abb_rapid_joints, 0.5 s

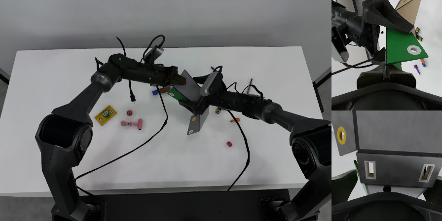R joints 10 112 -55 -67 -45 43, 393 -33 216, 43 82 -38, -86 50 9, 99. L joints -19 119 -90 -67 59 23, 407 -3 266, 7 -86 -51, 15 52 -84, 3. Camera 20 38 954, 38 2 -93, -1 -100 -2
T_ROB_R: MoveAbsJ [9.8,112.4,-55.1,-66.6,-45.1,43.2], vmax, fine, tool0;
T_ROB_R: g_MoveTo 99.4;
T_ROB_L: MoveAbsJ [-18.8,118.8,-90.3,-66.6,58.9,23.4], vmax, fine, tool0;
T_ROB_L: g_MoveTo 3.0;

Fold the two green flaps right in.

T_ROB_R: MoveAbsJ [10.6,112.1,-53.8,-67.0,-45.1,46.0], vmax, fine, tool0;
T_ROB_R: g_MoveTo 44.9;
T_ROB_L: MoveAbsJ [-18.9,118.6,-90.1,-67.0,58.2,24.1], vmax, fine, tool0;
T_ROB_L: g_MoveTo 0.0;
